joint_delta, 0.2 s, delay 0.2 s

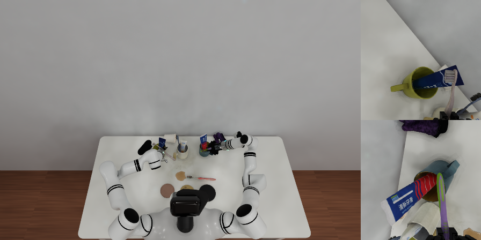R joints 50 97 -68 -48 56 86 67, 489 -172 193, 27 54 -80, -87 -22 -44, 12. L joints -60 -83 132 98 -43 -75 -123, 469 122 217, 49 -11 -86, 59 -68 42, 10. Camera -162 41 1469, 57 -2 -82, -3 -100 1

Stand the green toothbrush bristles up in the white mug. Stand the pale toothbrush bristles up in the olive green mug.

R491549541453508476656488 L505543552569589529565490
